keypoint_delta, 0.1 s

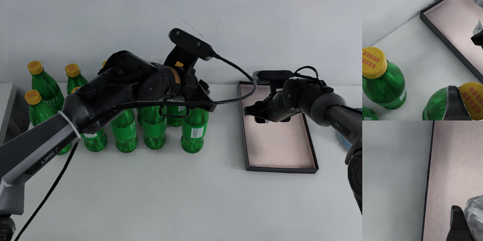R 249 643 458, -3 92 40, 100 0 8, 33. L 57 474 397, 48 72 50, 75 -5 -66, 27. Camera 721, 4 83 56, 100 -5 0

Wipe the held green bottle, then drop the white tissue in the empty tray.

R539497510513507485503508475 L496494501477500522518497486
